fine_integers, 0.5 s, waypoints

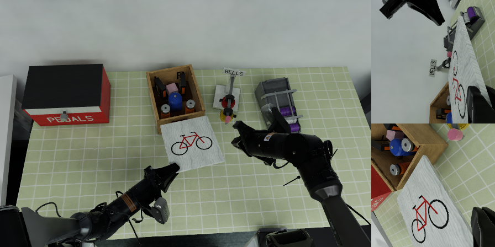R 260 -187 207, 39 39 -84, -54 -64 -55, 0. L 198 -16 177, 60 -79 -12, -29 -8 -95, 6. Camera -1 -7 909, 41 -6 -91, -5 -100 4
25983,-18659,20695,-24325,9030,-3243,0,19762,-1637,17667,-9787,19559,-19069,606

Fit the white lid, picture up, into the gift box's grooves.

25971,-18652,20746,-24342,9069,-3213,0,20780,-1286,17067,-10072,19687,-18880,296
